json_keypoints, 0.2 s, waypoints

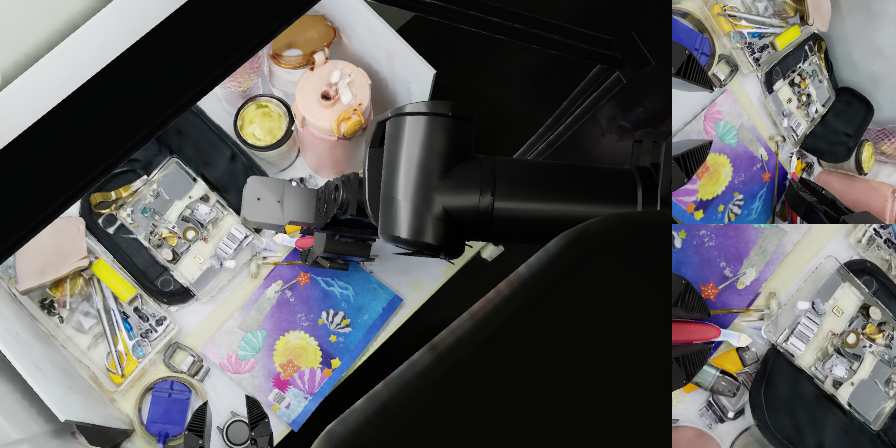R 319 -95 47, 23 22 -95, 70 -71 0, 21. L 230 111 95, 65 -44 -62, -56 -83 0, 41. Camera 144 26 1007, 17 -16 -97, -68 -74 0
{"right": {"points": [292.1, -121.8, 160.3, 304.8, -80.3, 46.6, 333.9, -109.6, 46.6]}, "left": {"points": [151.4, 163.5, 169.3, 212.6, 85.5, 95.1, 246.8, 136.5, 95.1]}}

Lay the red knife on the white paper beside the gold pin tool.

{"right": {"points": [286.7, -126.5, 164.6, 310.1, -89.1, 52.6, 324.2, -103.3, 52.6]}, "left": {"points": [151.6, 163.5, 169.4, 212.6, 85.2, 95.1, 247.2, 136.7, 95.1]}}
